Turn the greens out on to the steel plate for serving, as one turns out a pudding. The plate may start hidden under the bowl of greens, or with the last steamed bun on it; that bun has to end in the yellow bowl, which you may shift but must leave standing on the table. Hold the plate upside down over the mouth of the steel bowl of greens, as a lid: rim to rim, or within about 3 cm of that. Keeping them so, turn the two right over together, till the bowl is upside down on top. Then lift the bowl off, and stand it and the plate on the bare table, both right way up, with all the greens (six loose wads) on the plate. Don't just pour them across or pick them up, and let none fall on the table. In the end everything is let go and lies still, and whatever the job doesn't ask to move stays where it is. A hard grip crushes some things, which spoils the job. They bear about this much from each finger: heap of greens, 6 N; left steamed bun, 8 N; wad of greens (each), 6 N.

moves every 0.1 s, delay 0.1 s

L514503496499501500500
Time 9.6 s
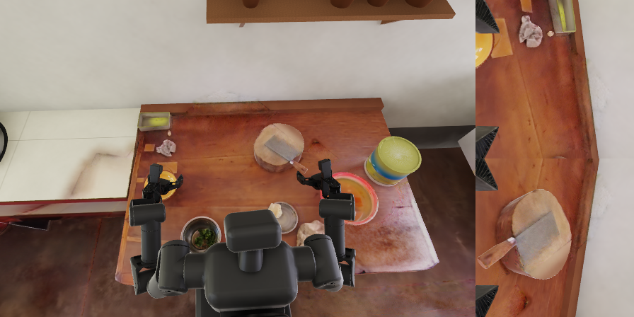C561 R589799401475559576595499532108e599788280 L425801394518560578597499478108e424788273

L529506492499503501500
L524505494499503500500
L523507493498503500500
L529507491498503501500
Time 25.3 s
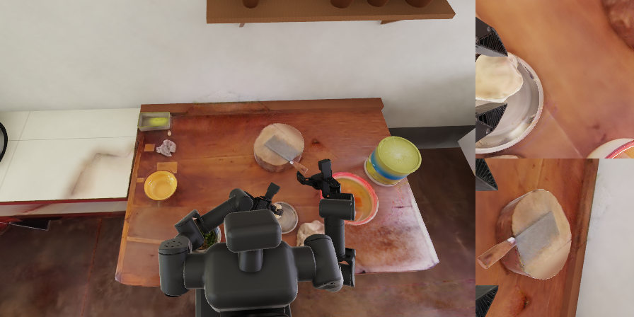C561 R589799401475559576595499532108e599788280 L555851365545585526578476441062e456784314

L494482506
L499494503
hold
hold
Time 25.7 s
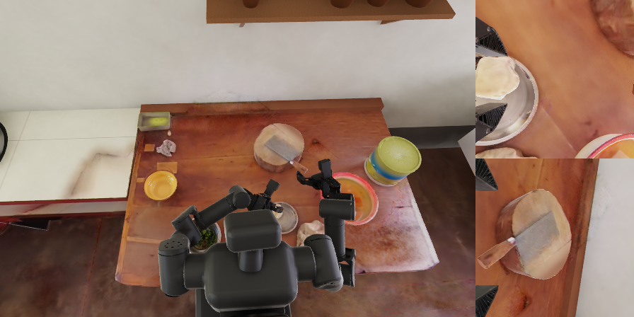C561 R589799401475559576595499532108e599788280 L554845366545585526577477441062e454782317

L500505499501500501517
L501509498501501501517
L504515496500501500514
L504517497500500500506
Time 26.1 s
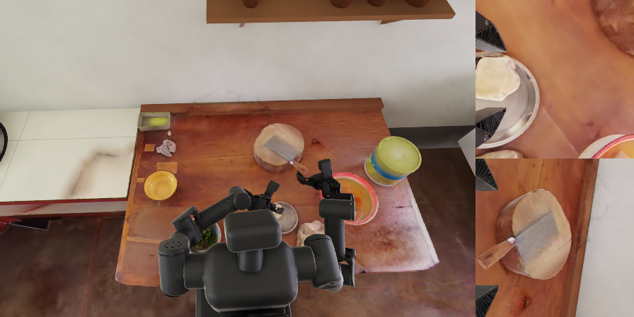C561 R589799401475559576595499532108e599788280 L554847366545585527577478440075e454782317

L503515496e500498503
L501512497e498496505
L498510501
L498509501
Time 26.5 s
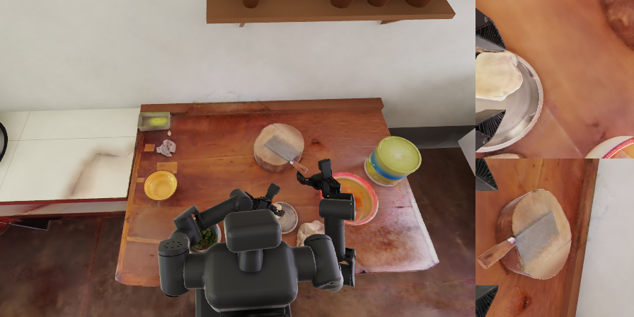C561 R589799401475559576595499532108e599788280 L556853365545585527577477440078e454782317

L499508501
L500506500
L500505500500500500494
L501506500500500500494e499496505
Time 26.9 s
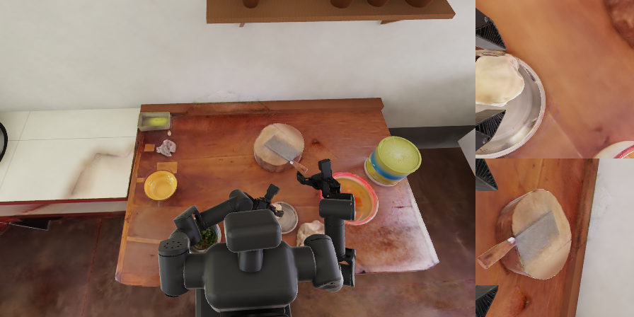C561 R589799401475559576595499532108e599788280 L555855365545585527577478440077e454782317

L500505500500500500490e499495506
L498503501500500501492
L499502501500500500494
hold
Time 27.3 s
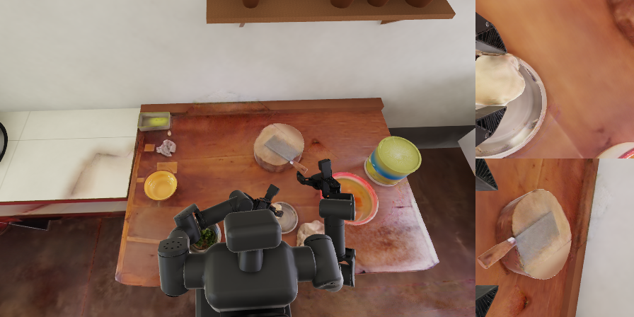C561 R589799401475559576595499532108e599788280 L555857365545585526577477441070e454781319

hold
hold
hold
L499500501500500500490
L499500500500500500490
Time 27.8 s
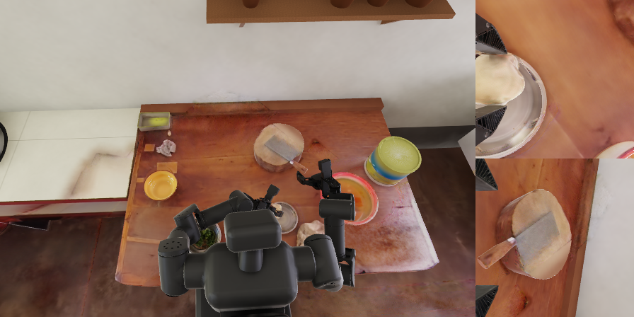C561 R589799401475559576595499532108e599788280 L556857365545585526577477440068e454781319

L500500500500500500492
hold
hold
hold
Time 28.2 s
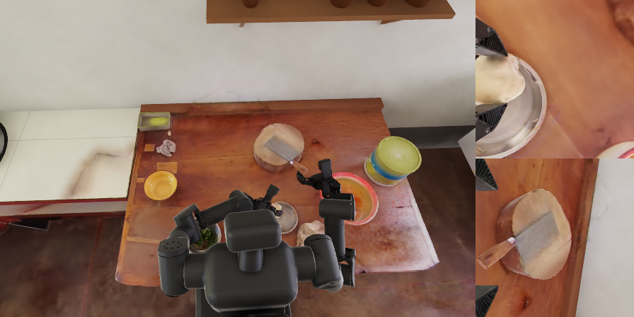C561 R589799401475559576595499532108e599788280 L555857365545585527577477440061e454781319

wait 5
L503500498
L505500495499499501500
L508500492499499501504
L511501489
L507502492
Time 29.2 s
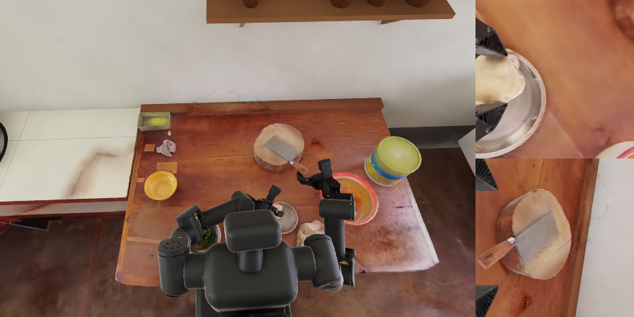C561 R589799401475559576595499532108e599788280 L558857364544586527578478441062e456781318

L506502492499501499505
L505502493e499497503
L506502492e499497504
L503502496499502498510
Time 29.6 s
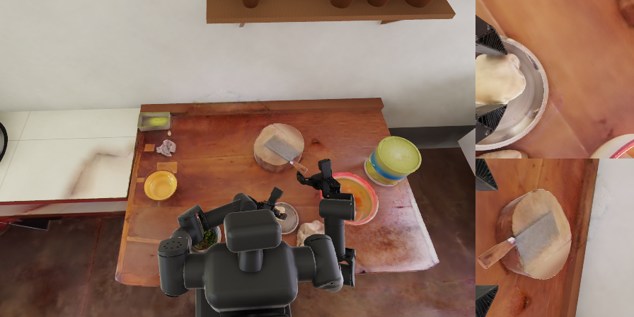C561 R589799401475559576595499532108e599788280 L560857361545585526577477441065e457781318

L503503497498502497510
L500505499498501498508
L500506499498502497500
L499505500499501498496
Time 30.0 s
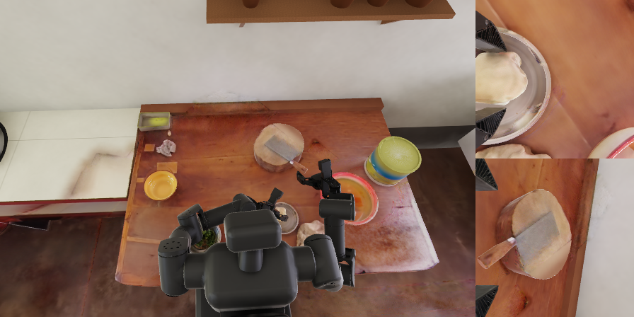C561 R589799401475559576595499532108e599788280 L562858359550584522575472440074e457780319

L498505501499500500495
L500502500500500500489e500497504
L500500500500500500491
L499500500500500501493
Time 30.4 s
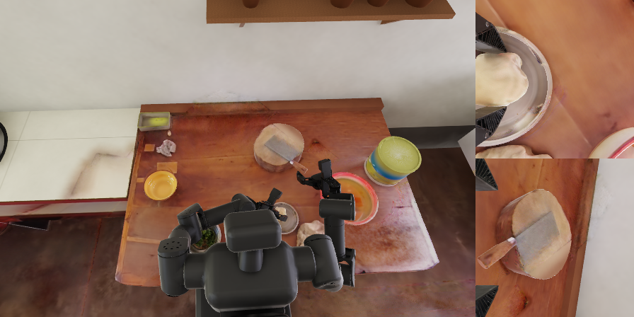C561 R589799401475559576595499532108e599788280 L562860360551584521574470440068e456780320

hold
hold
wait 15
L500500500500500500504
hold
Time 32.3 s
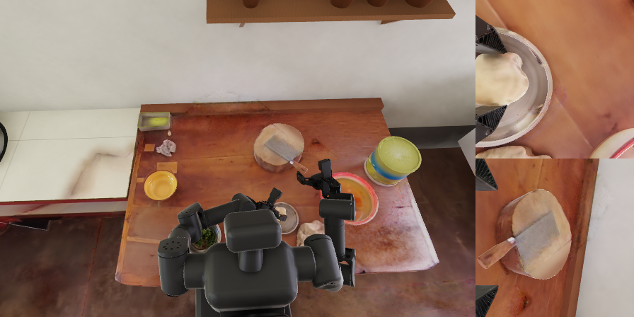C561 R589799401475559576595499532108e599788280 L561860360550584521574471440065e456780320

hold
hold
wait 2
L500500500500500500493
L500500500500500500493
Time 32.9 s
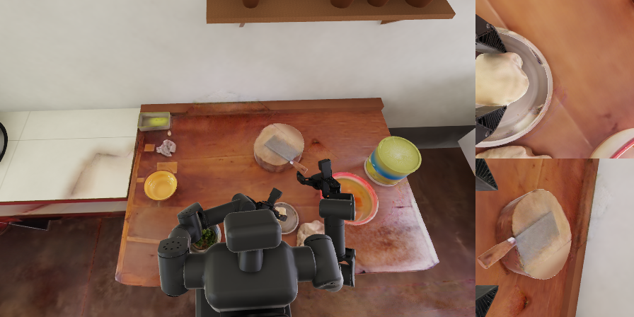C561 R589799401475559576595499532108e599788280 L561860360550584521574471440067e456780320

L500500500500500500494
hold
hold
hold
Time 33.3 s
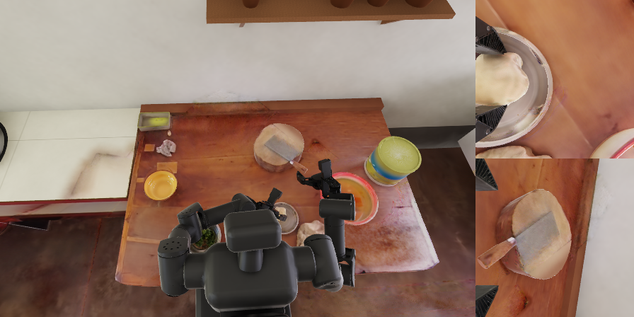C561 R589799401475559576595499532108e599788280 L561860360550584521574471440063e456780320

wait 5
L500500500500500500504
hold
hold
hold
hold
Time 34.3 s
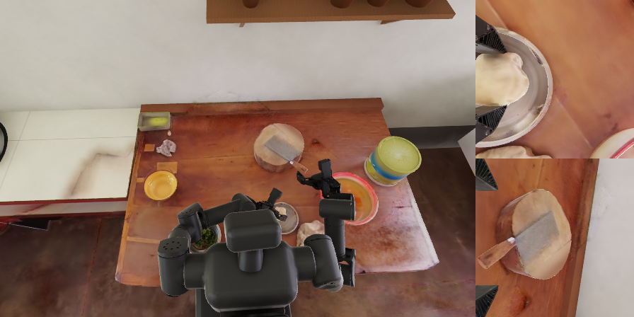C561 R589799401475559576595499532108e599788280 L561860360550584521574471440065e456780320

hold
L500500500500500500493
L500500500500500500493
L500500500500500500494
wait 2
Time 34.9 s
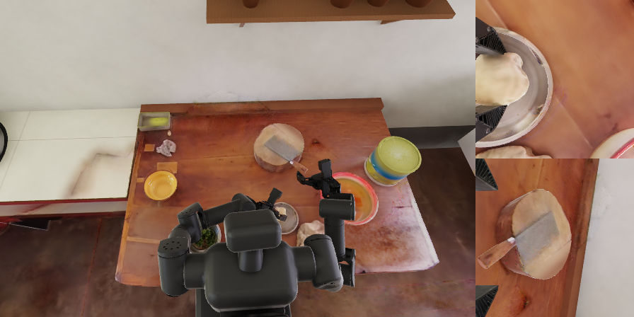C561 R589799401475559576595499532108e599788280 L561860360550584521574471440062e456780320

hold
L500500500500500500507
L500497500
L500494501
L500486501
L499479502
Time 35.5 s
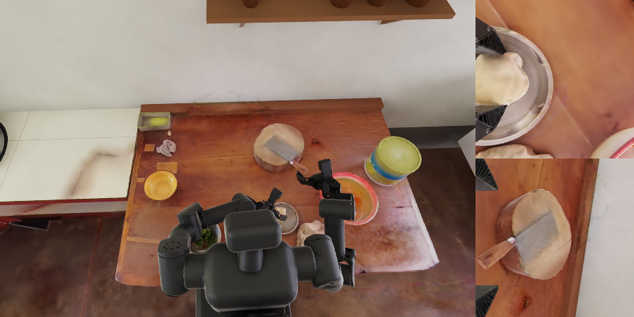C561 R589799401475559576595499532108e599788280 L561859359549584521575471440062e456779320

L496471505
L493466507
L495477507
L500491504
